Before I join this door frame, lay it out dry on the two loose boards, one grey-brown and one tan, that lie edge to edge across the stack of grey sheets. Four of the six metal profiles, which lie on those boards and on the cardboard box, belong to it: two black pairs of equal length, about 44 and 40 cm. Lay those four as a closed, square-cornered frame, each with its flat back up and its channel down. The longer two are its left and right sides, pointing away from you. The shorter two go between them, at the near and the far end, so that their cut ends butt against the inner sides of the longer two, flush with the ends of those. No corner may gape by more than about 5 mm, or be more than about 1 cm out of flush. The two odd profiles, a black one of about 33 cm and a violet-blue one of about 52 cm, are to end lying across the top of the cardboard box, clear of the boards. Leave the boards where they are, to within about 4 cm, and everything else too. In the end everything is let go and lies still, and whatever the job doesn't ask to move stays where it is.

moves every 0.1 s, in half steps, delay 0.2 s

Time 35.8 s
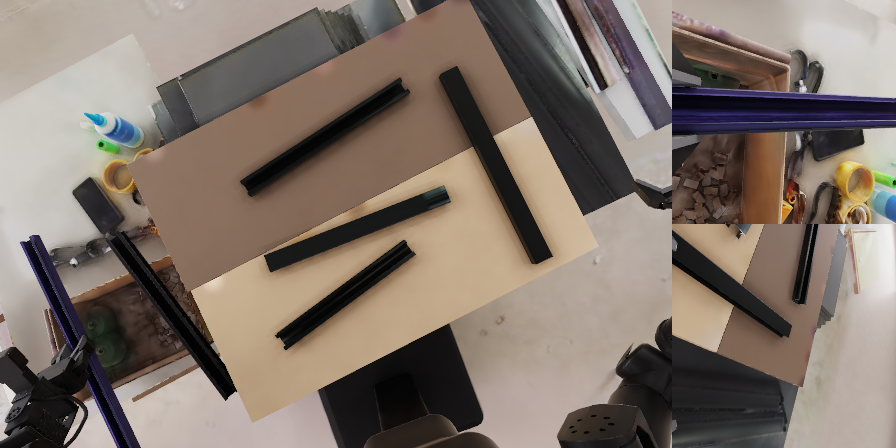C588 R622677284437558552564501577107e635687189 L356731191477586545589500545036e415668105

L500512500
L502512501
L502510501
L499504502
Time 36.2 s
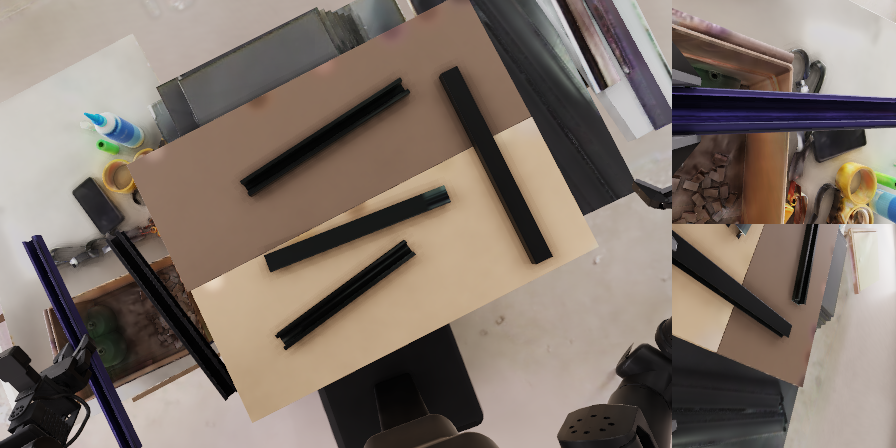C588 R622677284437558552564501577107e635687189 L356733191477586545589500545036e416669105

hold
hold
hold
L499500502500500500527
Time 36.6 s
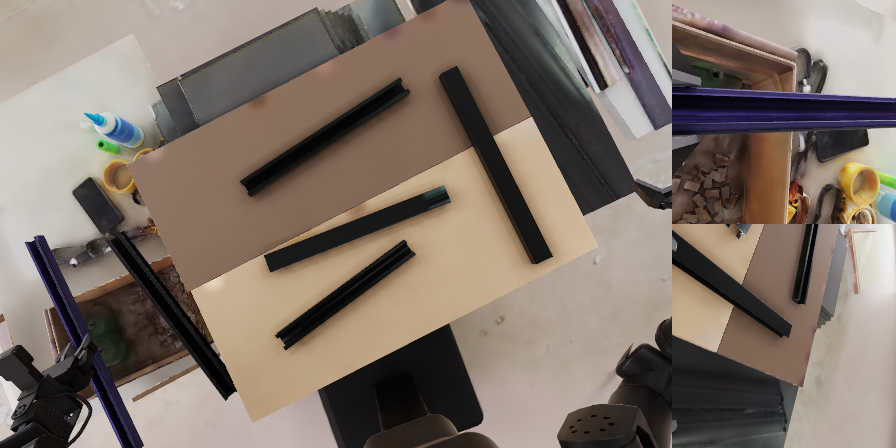C588 R622677284437558552564501577107e635687189 L356733191477586545589500546036e416669105

L500500500500500500527
L500500500500500500524
L500502500500500500507
hold
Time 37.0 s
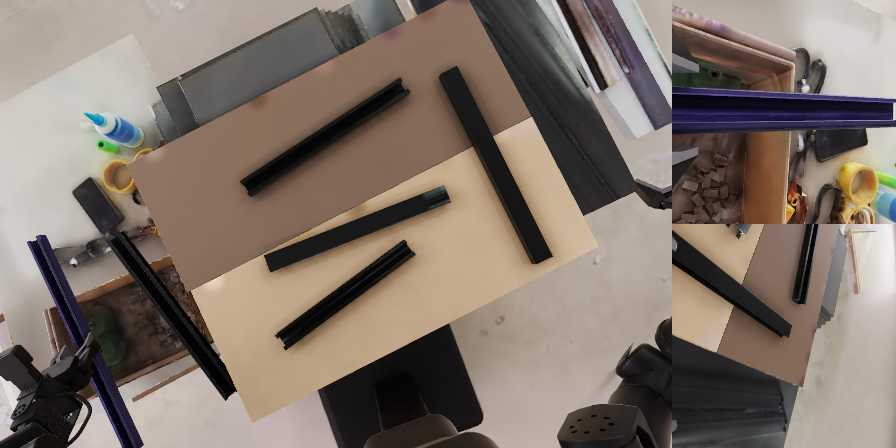C588 R622677284437558552564501577107e635687189 L356733191477586545589500546061e416669105

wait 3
L501488498
L501476498
L499468502
L499468502
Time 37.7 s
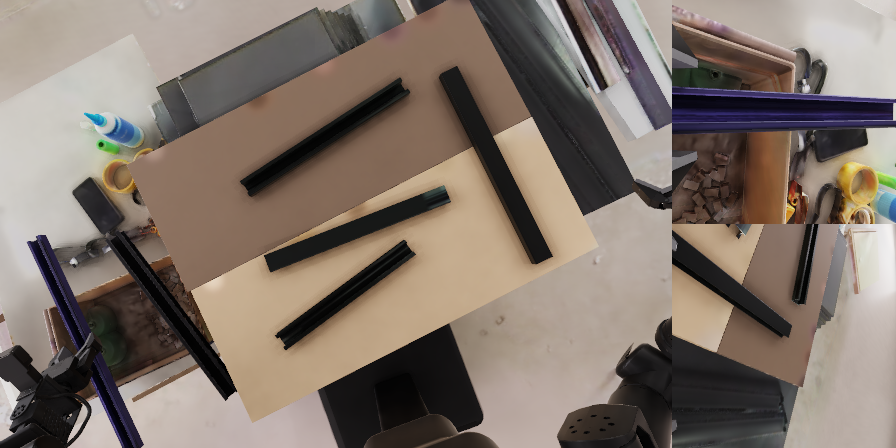C588 R622677284437558552564501577107e635687189 L356731191477586546589499546062e415668105

L499468502
L497468501
L497468501
L499468502
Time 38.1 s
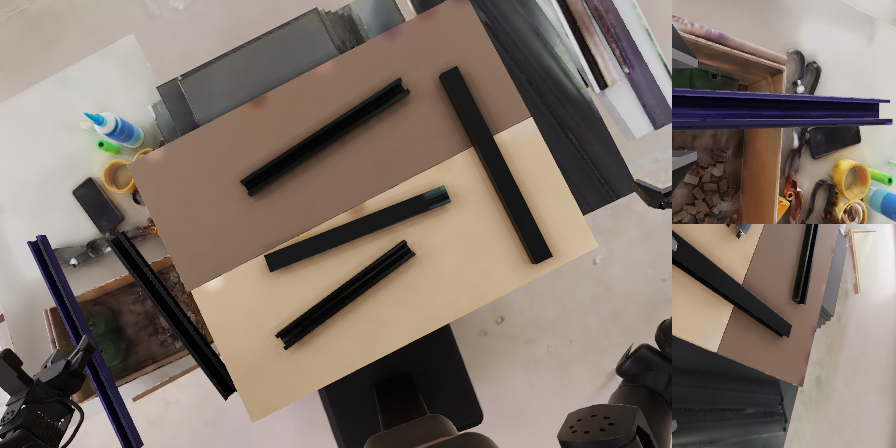C588 R622677284437558552564501577107e635687189 L356725191478586545589499546062e415667105

L499466502
L499466502e489476494
L497466501e490472493
L495470497
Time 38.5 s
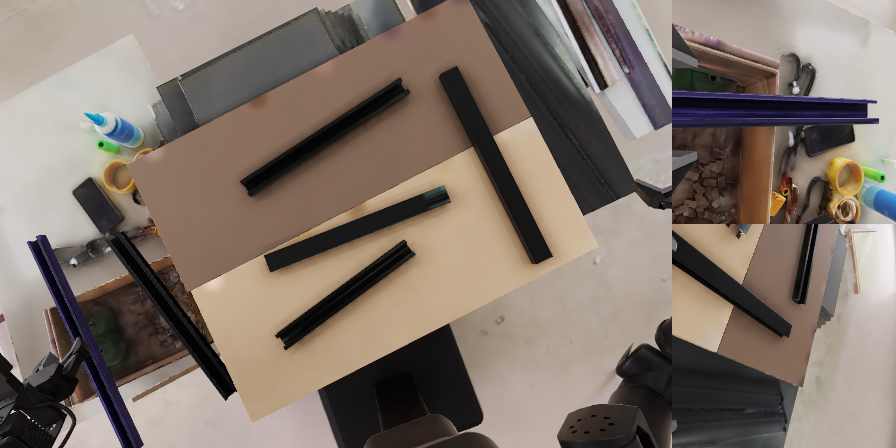C588 R622677284437558552564501577107e635687189 L356719191478586546589499546062e414665105

L499484497
L500494500
hold
hold
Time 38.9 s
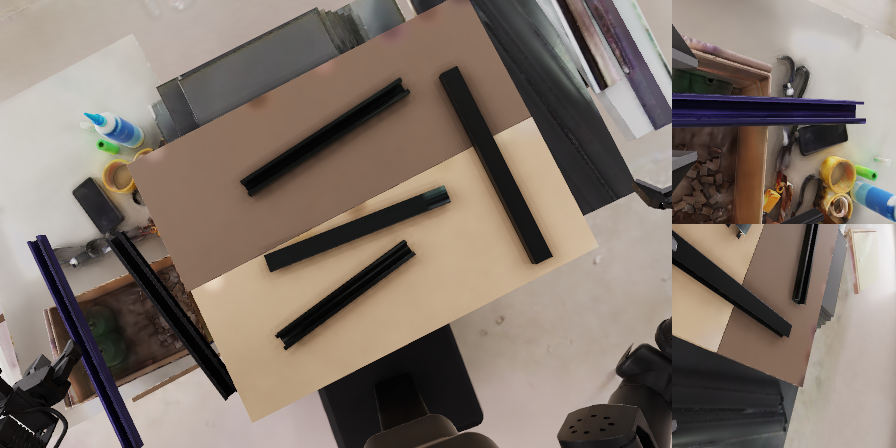C588 R622677284437558552564501577107e635687189 L356716191477586546589499546062e412662104

hold
L504500502e502502501
L513504514500502500500e500506504
L530508529504506497500e500510509
L546512545505512496500e501514514
L559514559505514496500e500516521
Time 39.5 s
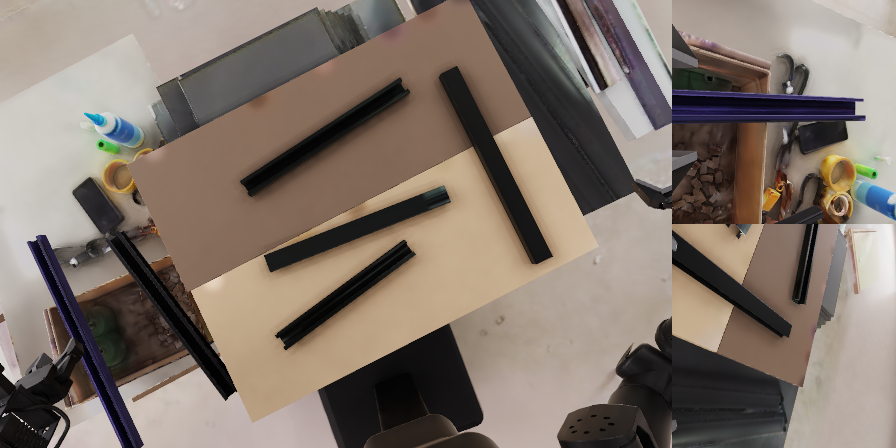C588 R622677284437558552564501577107e635687189 L358716193478586546590499544062e412663105

L577512573506518494500e498520529
L591508585508522493500e498522533
L606504593509524491500e500522538
L620500598511526492500e499522545
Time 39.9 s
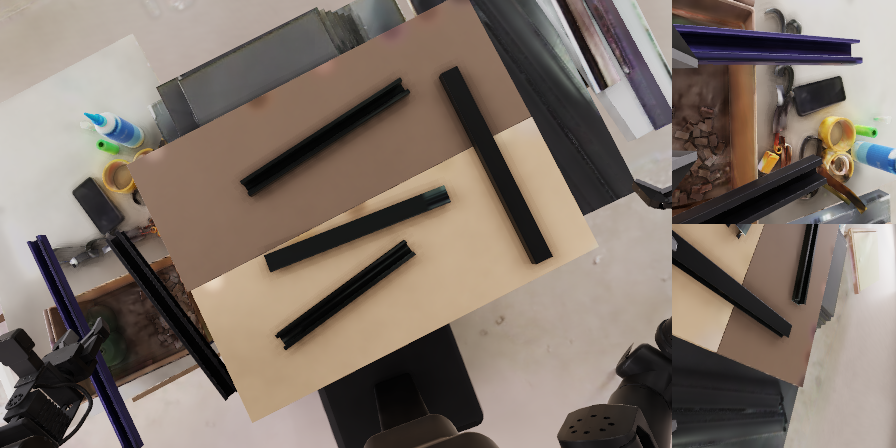C588 R622677284437558552564501577107e635687189 L373720206488585551594494533062e412666110

L633494603511530492500e499522549
L647488602511534492500e498518555
L658478599512536495500e497516560
L667470590512538495500e500512564
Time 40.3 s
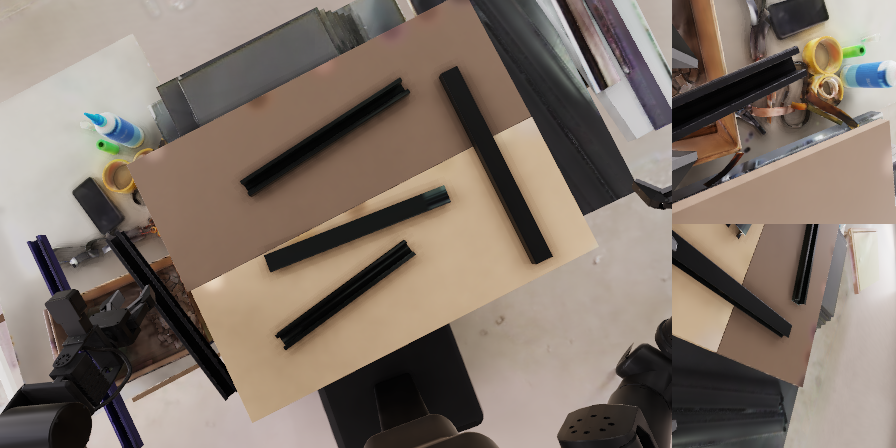C588 R622677284437558552564501577107e635687189 L400720225504582557598486513062e412670119

L676464578511540497500e500506568
L678460566512540499500e498500572
L678458550511542501500e498494572
L674460532508544502500e500488572
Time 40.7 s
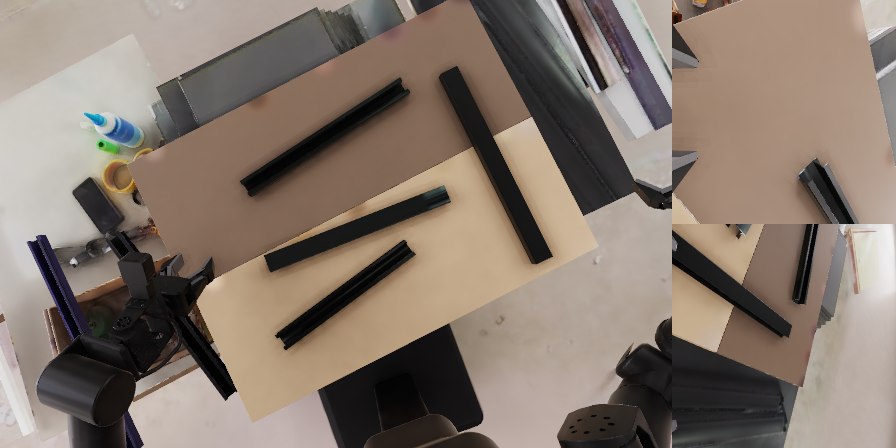C588 R622677284437558552564501577107e635687189 L434715240522578559597483485062e412672132

L666462516507542504500e500482572
L657466500506542506500e499476570
L643474484505542507500e501470566
L626480472503538511500e501466562
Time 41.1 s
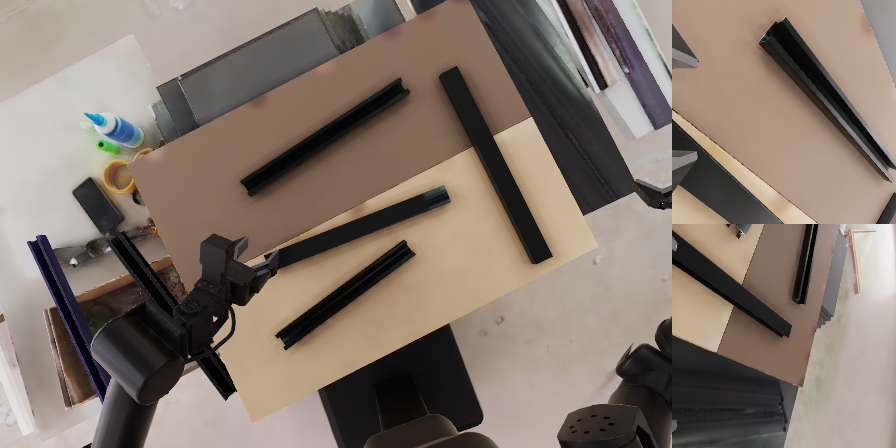C588 R622677284437558552564501577107e635687189 L468709243538577552589486457062e412669146

L609488461502536513500e500462559
L593492454501534514500e501460553
L572500450500530513500e502460547
L558504452500528513500e502460542
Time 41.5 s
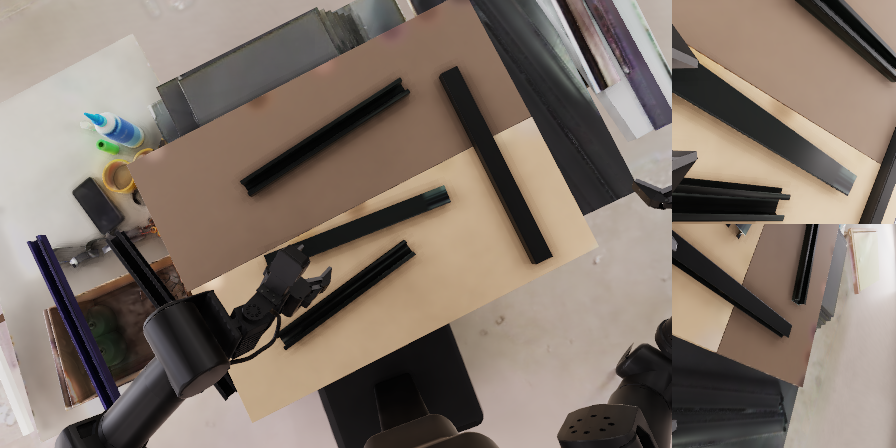C588 R622677284437558552564501577107e635687189 L491708235544580542576492436062e412663157

L543508453499524515500e503462536
L533508456500520513500e504464531
L521508461499516511500e503468524
L513508468497512510500e501474519
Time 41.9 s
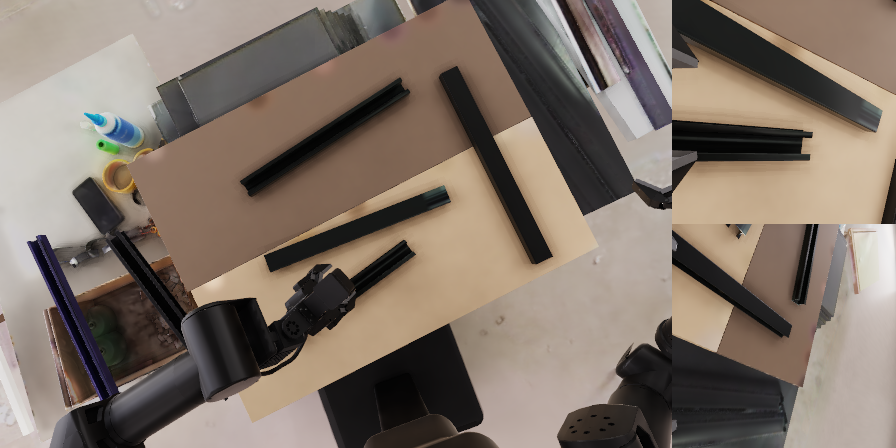C588 R622677284437558552564501577107e635687189 L501710225543584533565498424062e413656164

L507504479498508508500e503482515
L504502488500506504500e502488508
L502500496e501494503
hold
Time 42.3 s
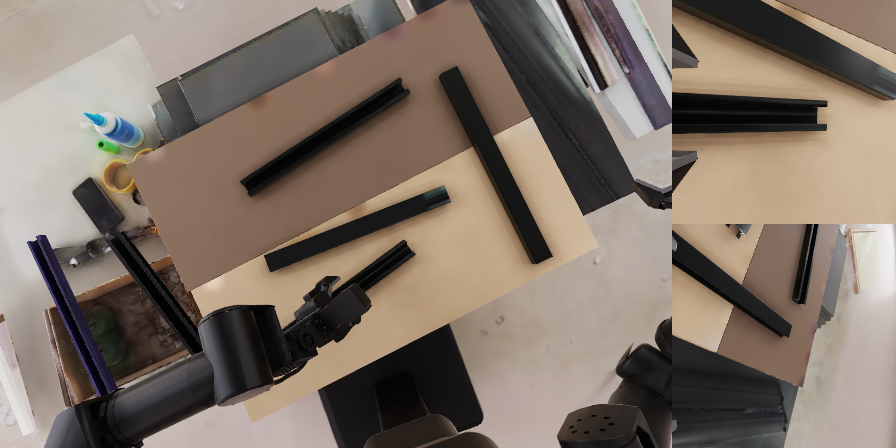C588 R622677284437558552564501577107e635687189 L502711220540587530560500420062e413652167

hold
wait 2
L501508498500500500505
L501518498500500500505
L500522496
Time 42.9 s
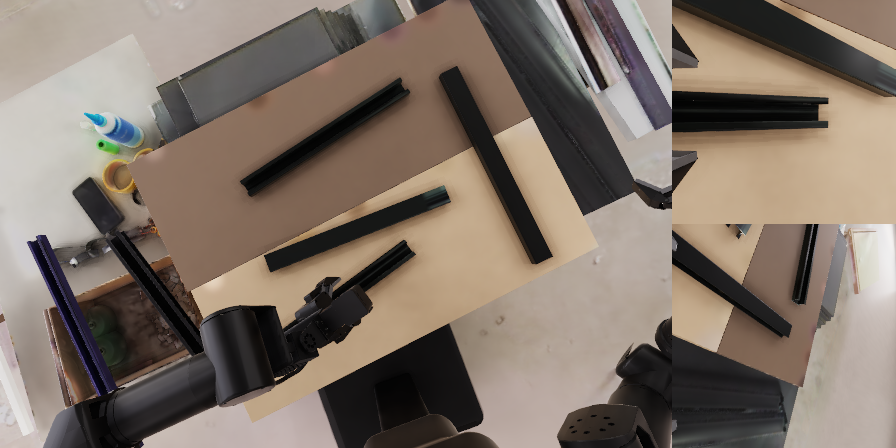C588 R622677284437558552564501577107e635687189 L502711220540587530560500420063e413652167

L500520496
L499516497
L499516497
L499514497
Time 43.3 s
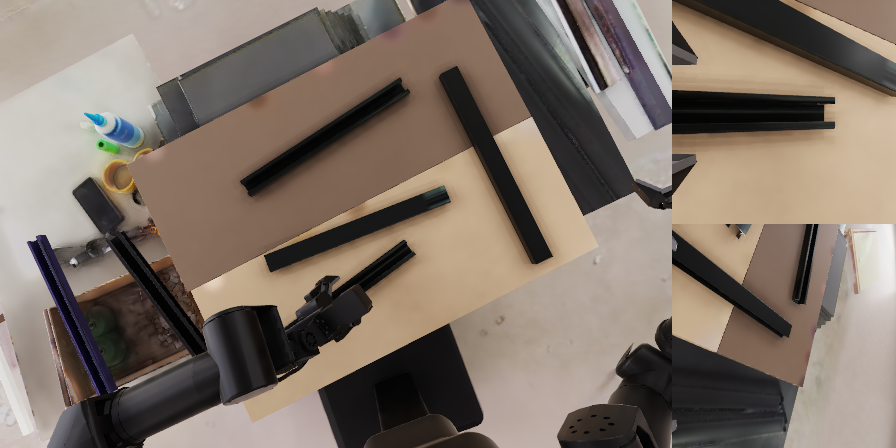C588 R622677284437558552564501577107e635687189 L502715220540587530559500419066e413653167

L499514497
L500512500
L500512500
L500512500
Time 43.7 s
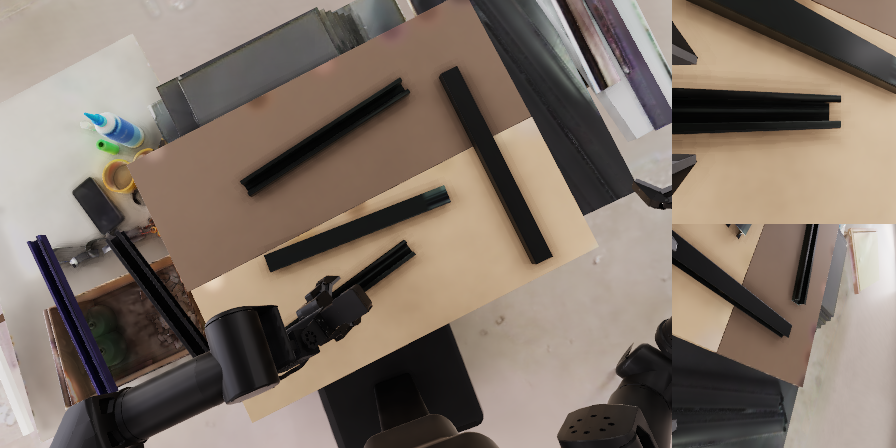C588 R622677284437558552564501577107e635687189 L502717220540587530559500419066e413655166

L499512497
L499512497
L498512499
L500510500
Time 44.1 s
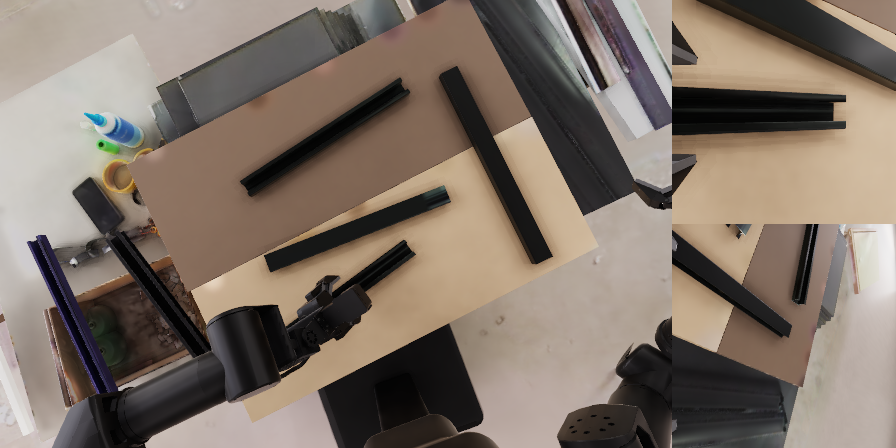C588 R622677284437558552564501577107e635687189 L502719220540587530559500419066e414656166

L498510499
L498512499
L498512499
L500508500
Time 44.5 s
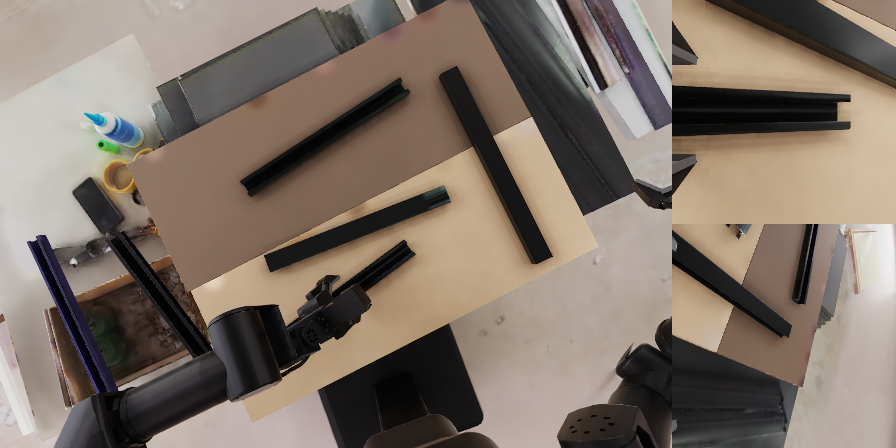C588 R622677284437558552564501577107e635687189 L502721220540587530559500419066e414656165

L500502500
hold
hold
hold
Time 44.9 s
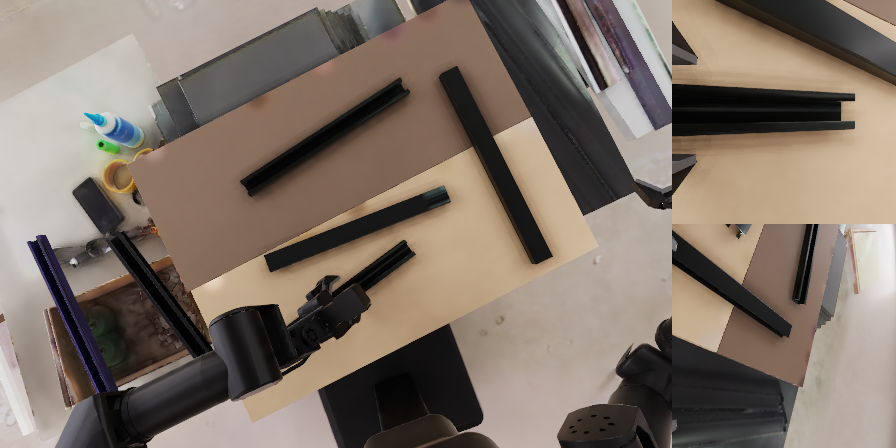C588 R622677284437558552564501577107e635687189 L502722219540587529559500419066e414657165

L500500500500500500460
L500500500500500500460
L500500500500500500460
L500502500500500500464
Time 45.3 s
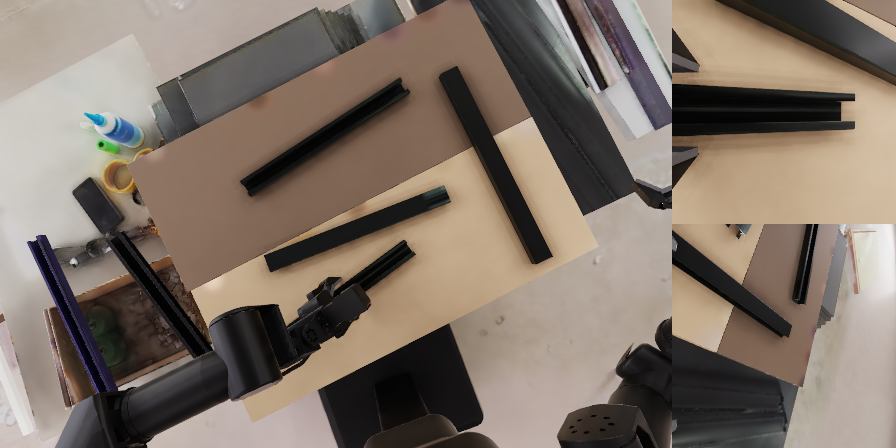C588 R622677284437558552564501577107e635687189 L502722219540587529559500419036e414657165

L500500500500500500465
L500500500500500500464
hold
L500488500
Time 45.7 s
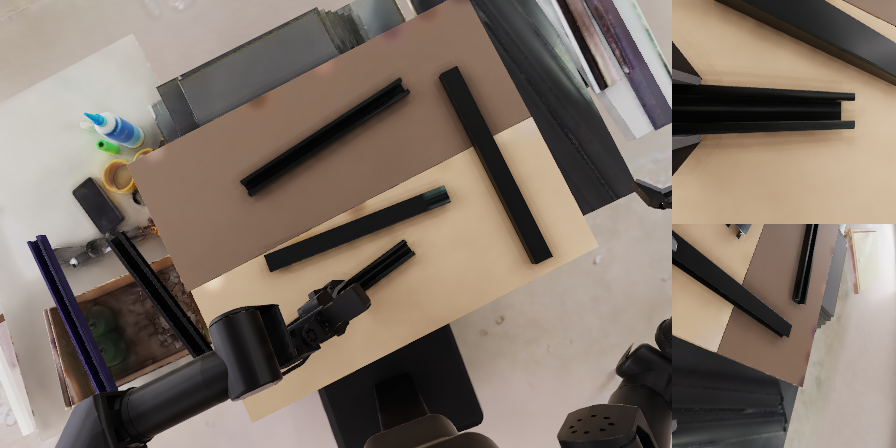C588 R622677284437558552564501577107e635687189 L502722219540587529559500419037e414657165

L500476500
L498468504
L500466504
L498466504
L498466504
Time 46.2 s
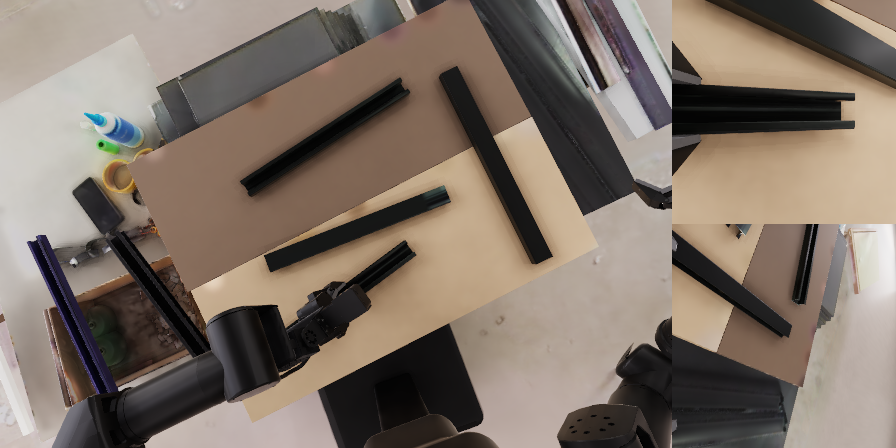C588 R622677284437558552564501577107e635687189 L502717219540587528560499420037e413655166

L500470504
L500470504
L499468502
L498466504
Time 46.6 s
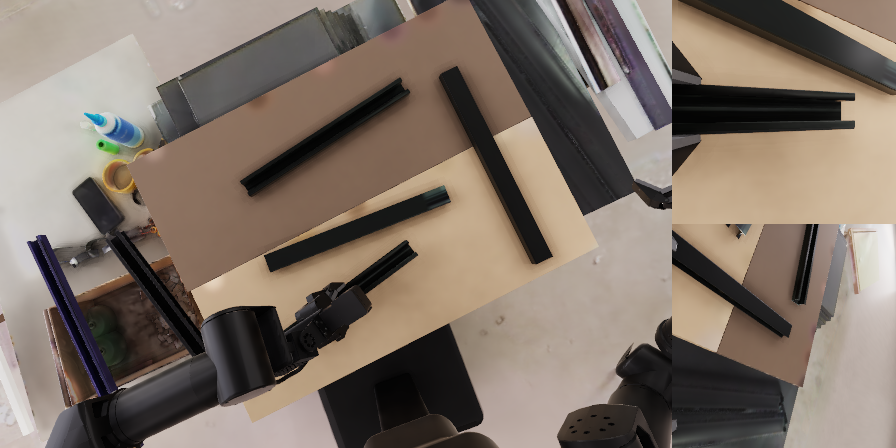C588 R622677284437558552564501577107e635687189 L502712219540587528560499420037e413652167

L500466504
L500466504
L500466504
L498470504
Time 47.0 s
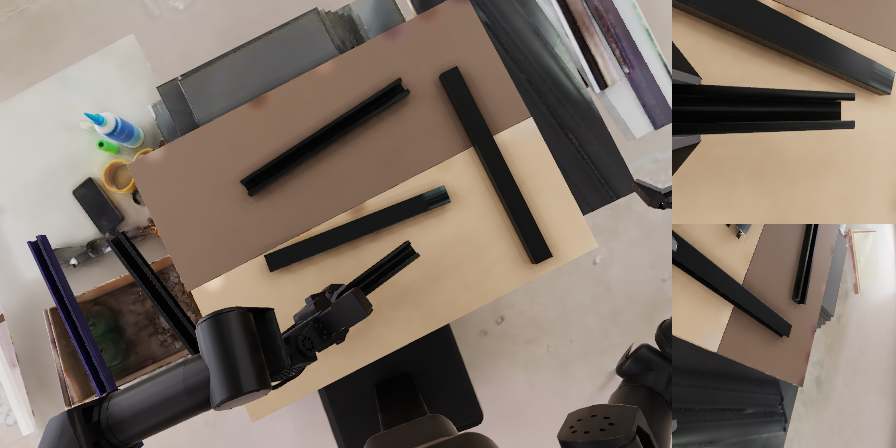C588 R622677284437558552564501577107e635687189 L502706219540587528559499420037e413649168

L498482504
L498492504
hold
hold
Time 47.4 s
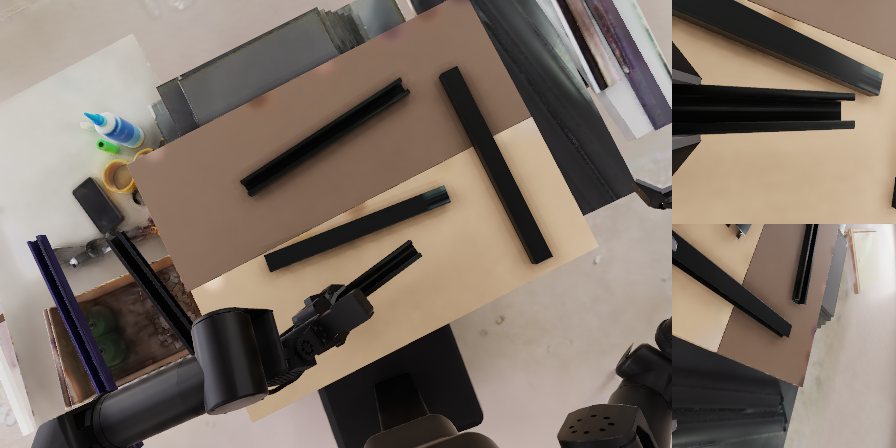C588 R622677284437558552564501577107e635687189 L502702219540587529559499420037e413647168

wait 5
L501498503e500502500
L500496509504498497490e499508497
L498492521506494494490e499518493
L496488529505490491490e499526488
L491486538506488489490e500534487
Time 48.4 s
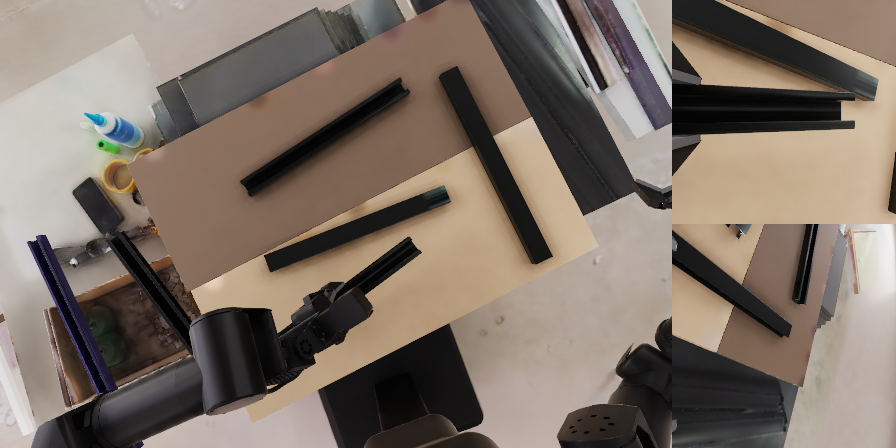C588 R622677284437558552564501577107e635687189 L502701222541585532561501420037e413648168

L482484547507484488490e501540482
L471484550506480485490e500546475
L456486556506476485490e501550469
L440492556505472487490e502552462
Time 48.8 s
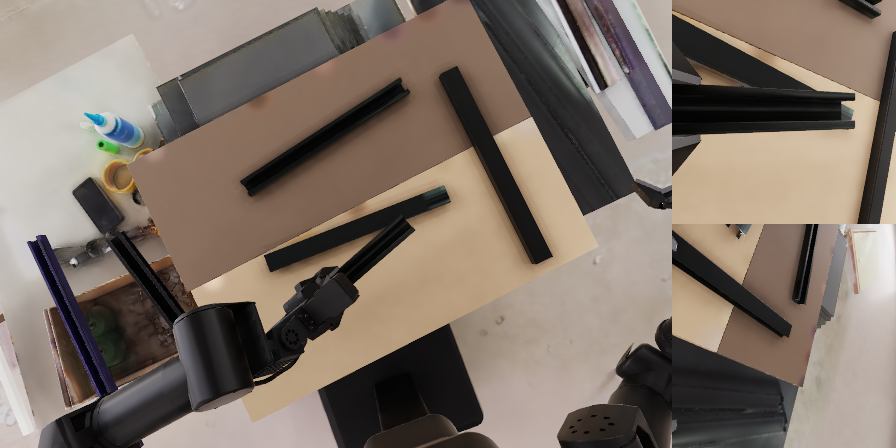C588 R622677284437558552564501577107e635687189 L498697231544580541569500427037e413655164

L423496554503468486490e502554458
L404504548503464486490e502554449
L382514541500460487490e503552443
L367526528497458489490e505550439
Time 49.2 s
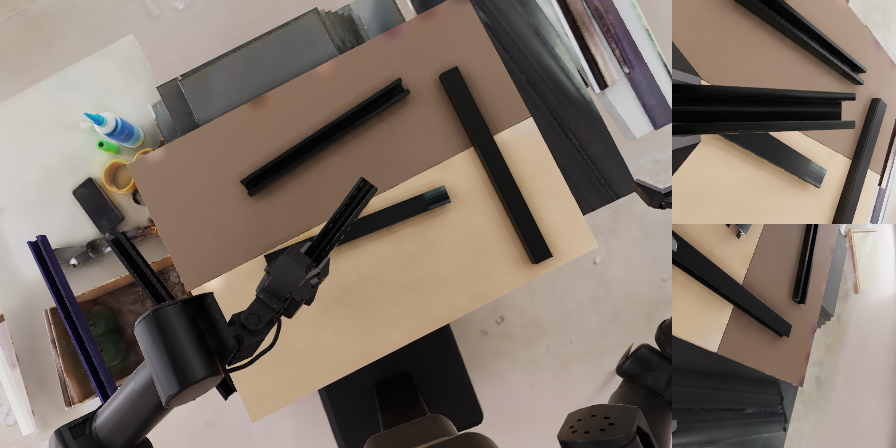C588 R622677284437558552564501577107e635687189 L483694243540574554583496444037e413665156

L351536515496456491490e506546433
L341546496492454494490e507540429
L330556475491454495490e508534425
L324560456490454497490e509530423
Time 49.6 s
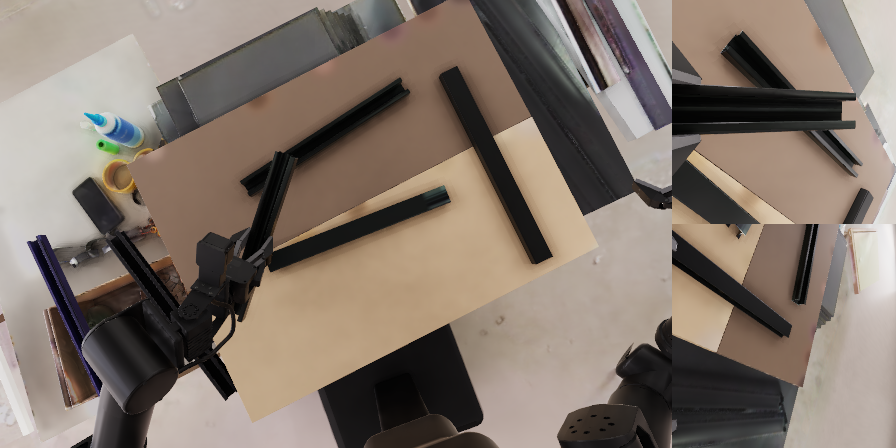C588 R622677284437558552564501577107e635687189 L453700248526573563595491471037e414673144

L327564434487454500490e509522423
L331562418484454500490e510514426
L337558406484456500490e508508430
L347554395485460503490e510504430
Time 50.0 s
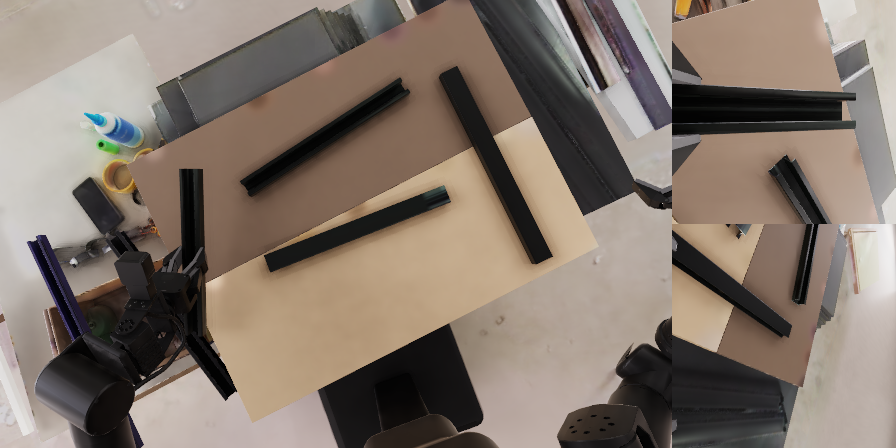C588 R622677284437558552564501577107e635687189 L418710237506578563599490504037e416678130

L365548389485464503490e510500435
L381540391485466503490e508496443
L396530397486470504490e507492449
L414522406488476505490e507492458
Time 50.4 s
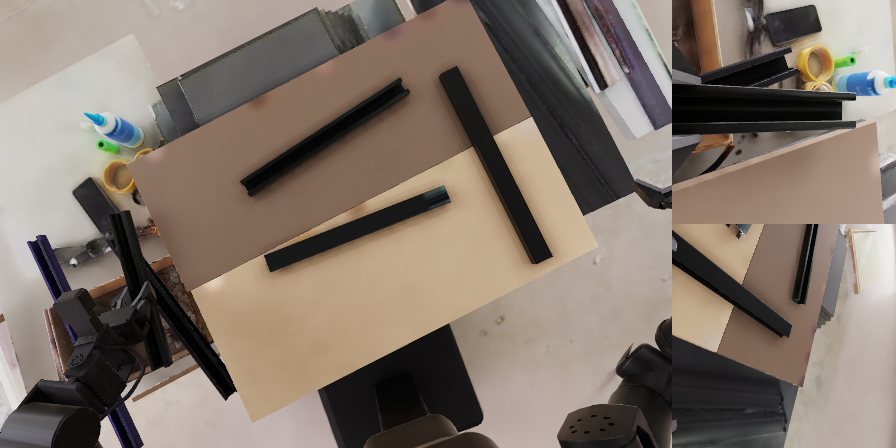C588 R622677284437558552564501577107e635687189 L390719217488584554595494531037e418678118

L433516421489482503490e505492466
L454512441492486502490e503494477
L473506465495492502490e501496485
L491504484e502498492
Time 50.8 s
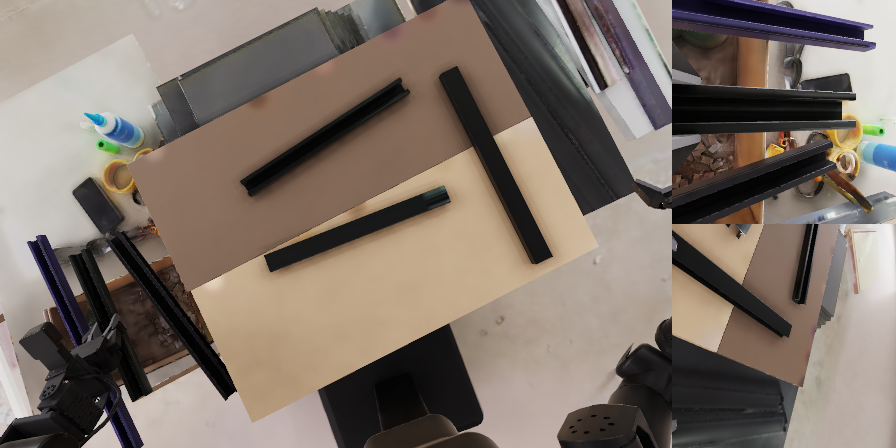C588 R622677284437558552564501577107e635687189 L375722201479586546590499544037e419677111

L497502496
hold
hold
hold
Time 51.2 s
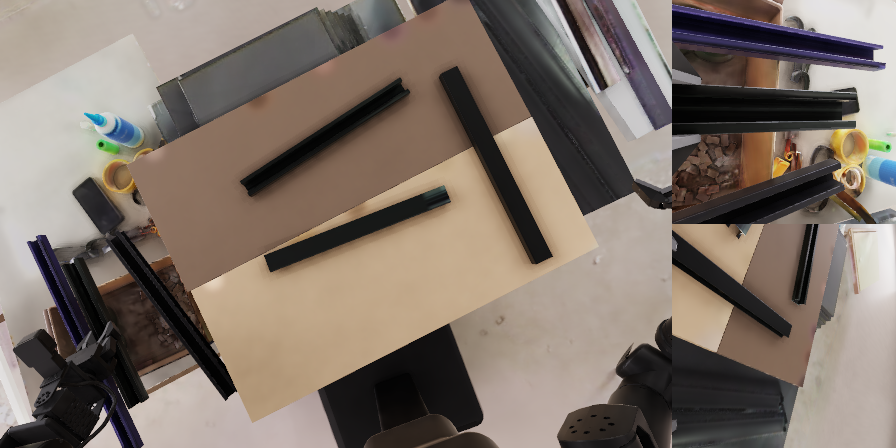C588 R622677284437558552564501577107e635687189 L374723199478587544589500545037e419677110

hold
L500508500
L500516500
L501522498
L502520496e490472476
L502518496e486466475
L495520488
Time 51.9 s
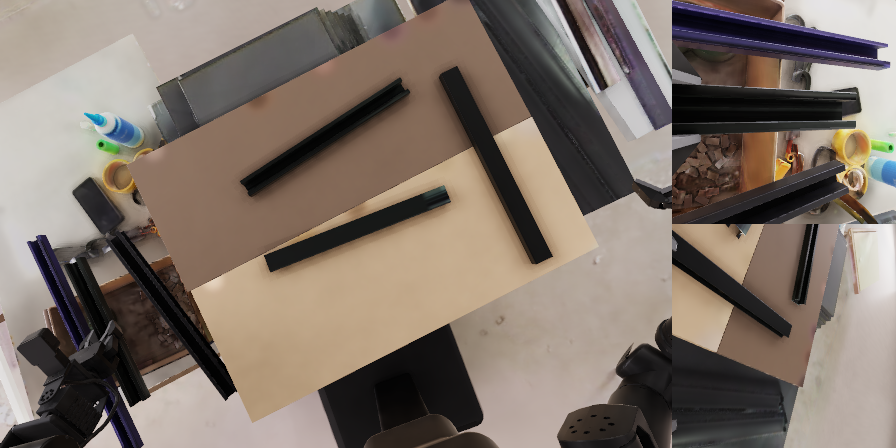C588 R622677284437558552564501577107e635687189 L375725200479586546589498545037e419676109

L501520494
L501514498
L500512500e494484490
L501512498e492480489
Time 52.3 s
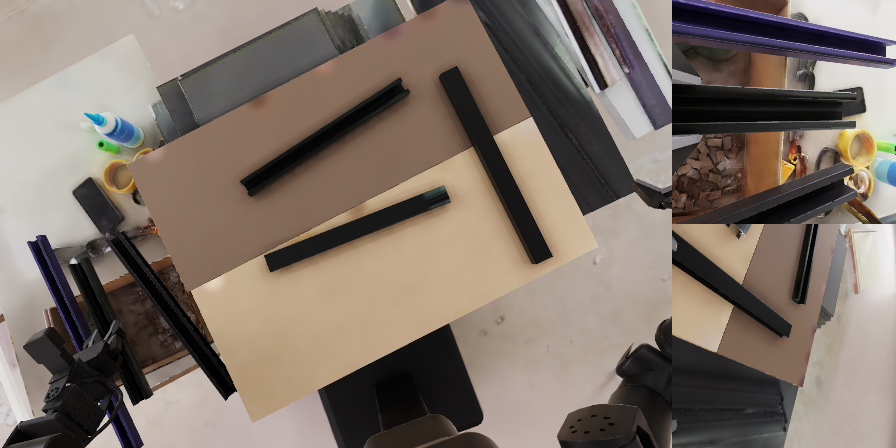C588 R622677284437558552564501577107e635687189 L374729199478587545589499545037e417672106

L498514495
L500514496
L501512498
L500510500
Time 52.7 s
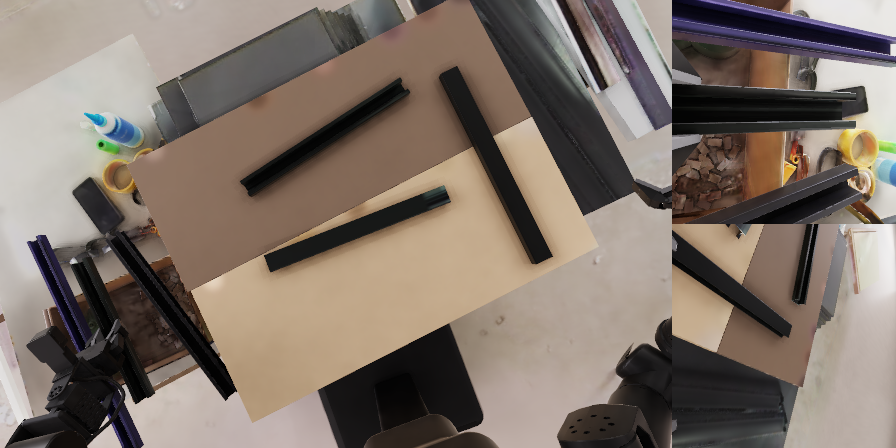C588 R622677284437558552564501577107e635687189 L374731199478587544589500545037e416670105

L500512500
L501512498
L503510499
L503510499
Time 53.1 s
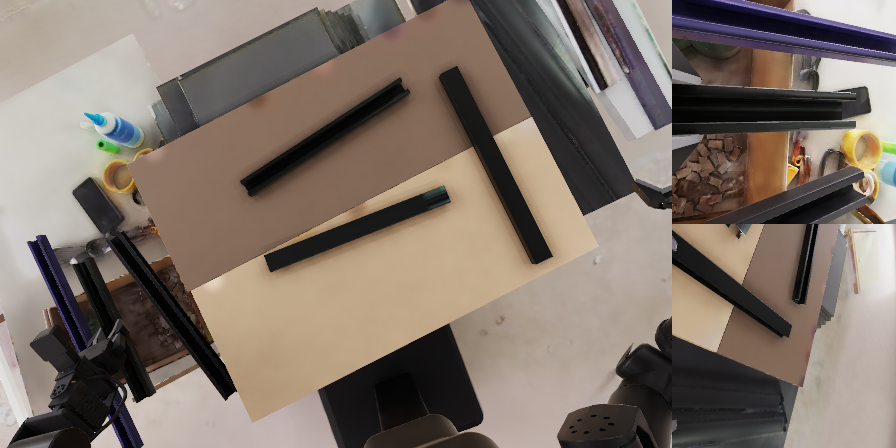C588 R622677284437558552564501577107e635687189 L374733199478587544589500545037e417671105

L502508501
L500504500
hold
hold
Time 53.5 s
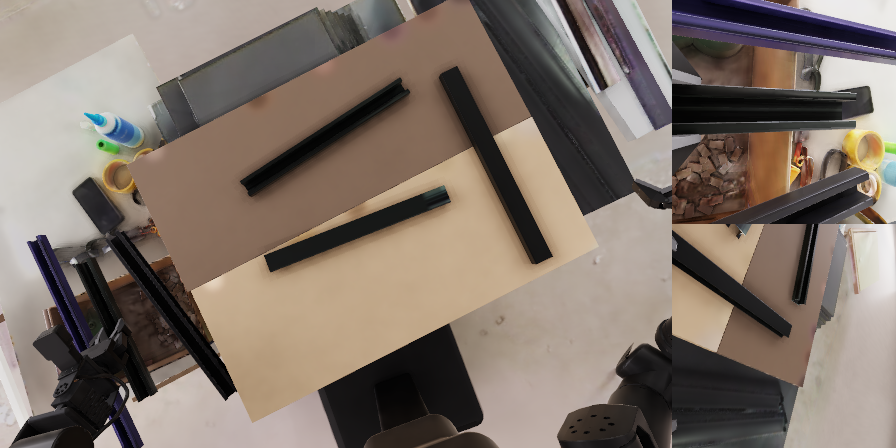C588 R622677284437558552564501577107e635687189 L374734199478587544589500545037e417671105

L500502500500500500527
L500502500500500500527
L500500500500500500524
L501500498500500500507
hold
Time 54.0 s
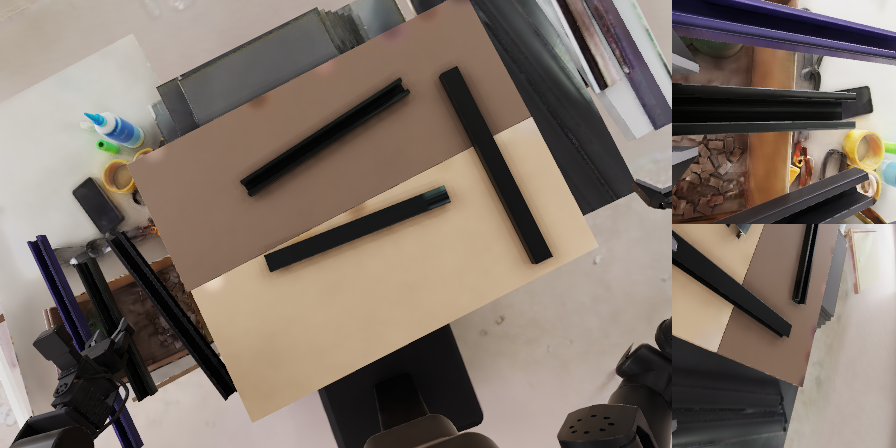C588 R622677284437558552564501577107e635687189 L374734199478587544589500545061e417671105

L500502500
L502500501
hold
L500488500
L500476500
L499468502
L497466501
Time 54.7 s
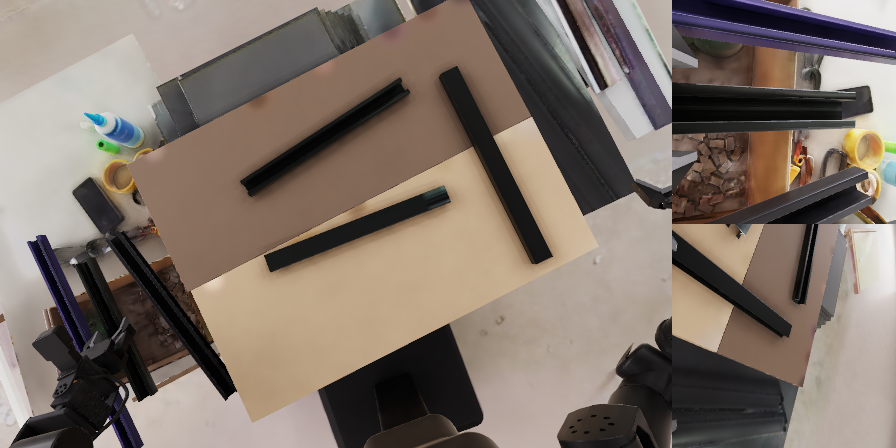C588 R622677284437558552564501577107e635687189 L374732199478587544589500545062e417671105

L497468501
L497476501
L497476501e489474494
L497472501e486470492
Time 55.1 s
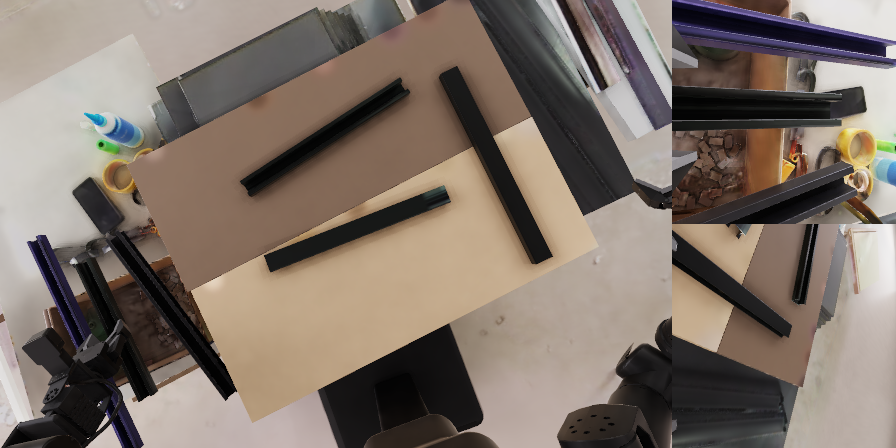C588 R622677284437558552564501577107e635687189 L374726199478587544589499545062e415668105

L495470497
L498470499
L498468499
L497476501e489474494
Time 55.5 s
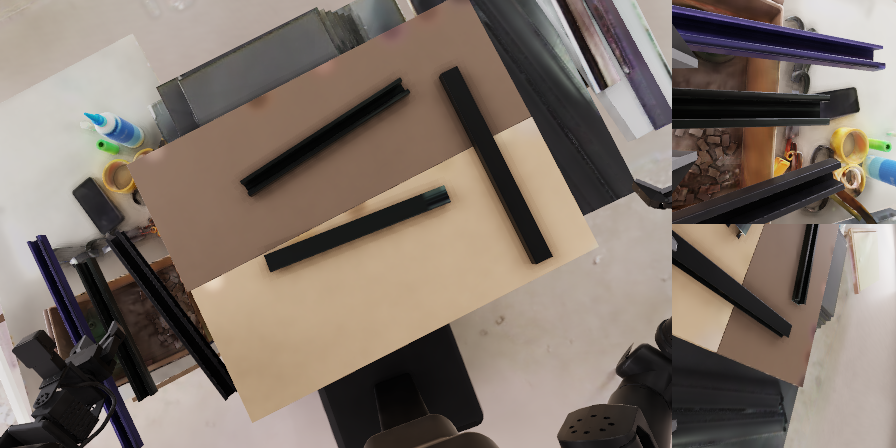C588 R622677284437558552564501577107e635687189 L374721199478587544589500545062e414665104

L497476501e490470493
L497476496
L497472496
L498470499
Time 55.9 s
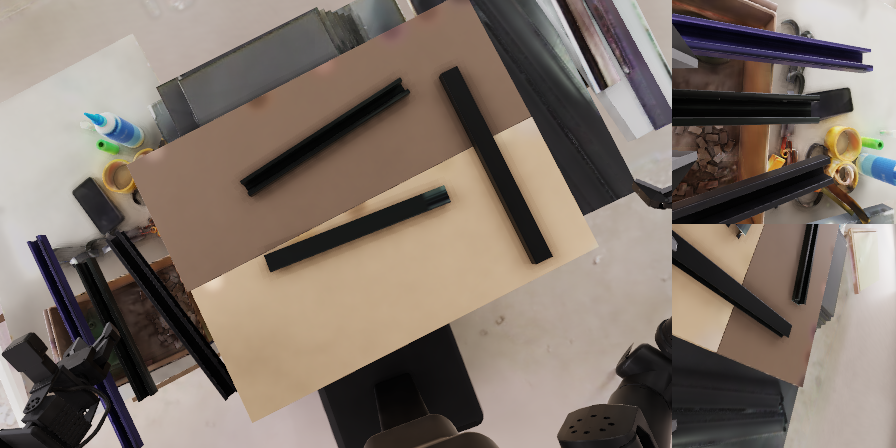C588 R622677284437558552564501577107e635687189 L374716199478587544589499545062e412661104

L497468501e490472497
L497476501e491472495
L495492497
hold
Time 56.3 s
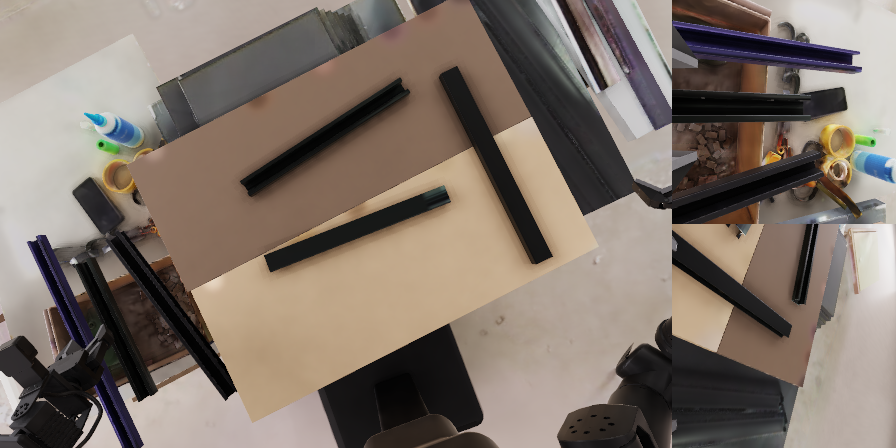C588 R622677284437558552564501577107e635687189 L374710199478587545589500545062e411658104

hold
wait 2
L504500502e500502500
L514504512501504498500e500506504
L531508526505512496500e499512511
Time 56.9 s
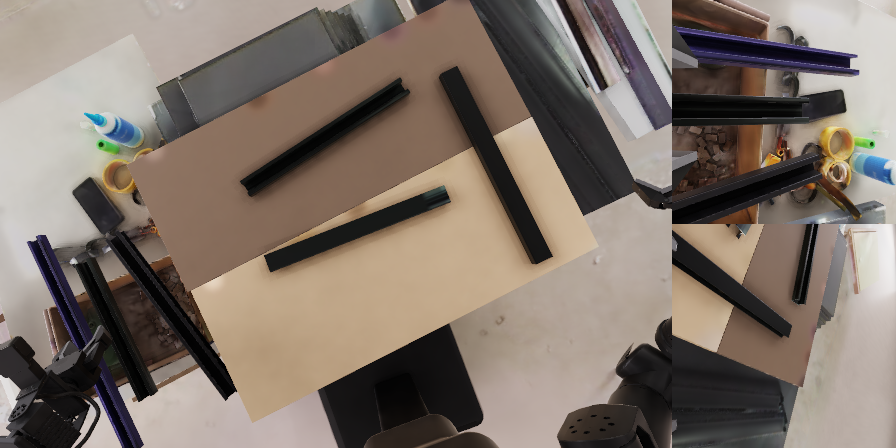C588 R622677284437558552564501577107e635687189 L374710199478587544589500545062e411657104

L549512540506518494500e499516518
L564512550505524491500e497518526
L577510559505530491500e495520534
L588506568506534492500e495522538
